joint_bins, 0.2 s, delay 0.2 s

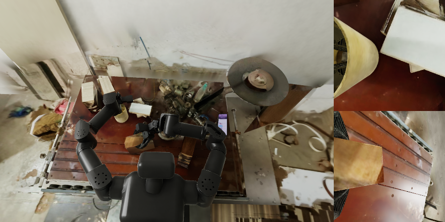R joints -76 -23 80 -110 -50 45 35, 318 178 134, -22 69 -69, 95 32 1, 79. L joints -76 43 -79 -71 -6 42 -80, 565 332 47, 1 -2 -100, -97 -26 -1, 17. Camera -81 -49 1307, 49 2 -87, 5 -100 1

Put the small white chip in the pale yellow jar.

127 128 128 128 127 128 128 255 128 127 128 130 128 128 128 86
